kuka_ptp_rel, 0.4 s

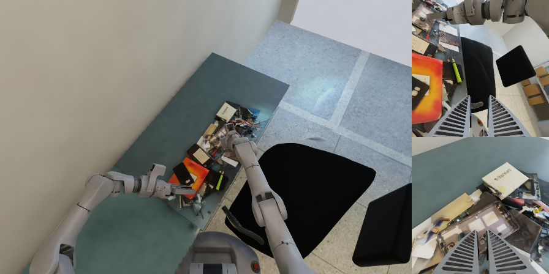R joints 1 4 -18 -35 7 -46 5, 787 -68 34, 60 18 -78, 29 -96 0, 15. L joints 31 71 24 -108 -89 60 -31, 425 99 185, 10 -83 -55, -53 -52 67, 31. Camera 73 11 1279, 50 2 -87, 1 -100 -1

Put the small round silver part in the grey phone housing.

R: PTP_REL {A1 -4.66, A2 -1.82, A3 0.08, A4 -14.25, A5 0.20, A6 -9.22, A7 -0.53}
R: GRIP(14.8)
L: GRIP(31.7)
